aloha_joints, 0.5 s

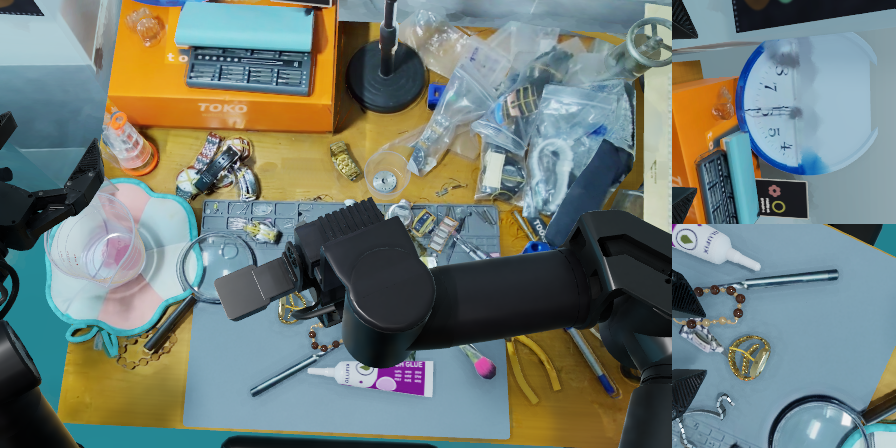R joints -79 -22 89 -125 5 75 82, 325 26 86, -5 9 -100, 89 45 0, 40. L joints -4 8 29 -146 -10 68 -52, 488 340 239, 93 -23 -28, -25 -97 -2, 103. Camera 162 -4 987, 28 2 -96, 6 -100 0
[-0.073, 0.142, 0.499, -2.547, -0.172, 1.195, -0.915, 1.00, -1.384, -0.383, 1.555, -2.181, 0.089, 1.312, 1.425, 0.39]

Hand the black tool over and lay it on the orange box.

[-0.073, 0.142, 0.499, -2.547, -0.172, 1.195, -0.915, 1.00, -1.308, -0.237, 1.605, -2.375, 0.122, 1.539, 1.371, 0.40]
